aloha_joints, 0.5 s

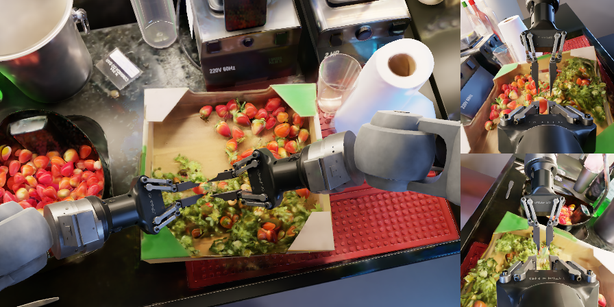R joints -134 -33 80 118 55 -3 -22, 416 -24 103, 21 78 -59, 94 0 34, 21. L joints 128 40 -61 -113 -61 -17 14, 423 -5 91, 18 -86 -48, -94 0 -34, 14. Camera 229 -10 755, 35 -8 -94, -25 -97 -1
[2.232, 0.702, -1.063, -1.976, -1.069, -0.304, 0.239, 0.14, -2.335, -0.574, 1.394, 2.056, 0.958, -0.045, -0.379, 0.21]

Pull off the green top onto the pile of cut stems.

[2.232, 0.703, -1.062, -1.975, -1.069, -0.303, 0.241, 0.12, -2.340, -0.582, 1.394, 2.056, 0.959, -0.045, -0.366, 0.10]
